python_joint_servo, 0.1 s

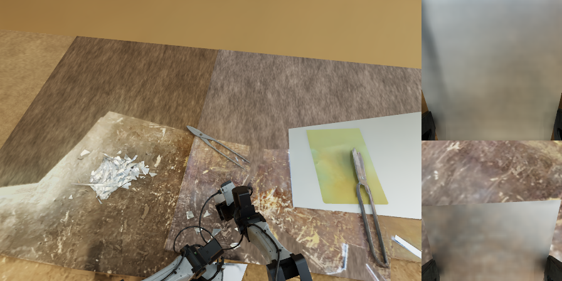R joints 25 99 56 -3 -10 -10, 390 16 62, 53 44 -72, 63 -78 -1, 73. L joints -43 71 35 -55 -2 43, 121 94 15, 1 4 -100, -100 -7 -1, 84. Camera -7 16 1099, 54 8 -84, 15 -99 0
right.servo_j([0.443, 1.735, 0.970, -0.061, -0.170, -0.175])
right.gripper.move(0.073)
left.servo_j([-0.753, 1.232, 0.605, -0.965, -0.036, 0.748])
left.gripper.move(0.084)

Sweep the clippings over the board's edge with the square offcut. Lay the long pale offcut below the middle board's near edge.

right.gripper.move(0.054)
left.servo_j([-0.690, 1.287, 0.606, -0.947, -0.043, 0.818])
left.gripper.move(0.068)
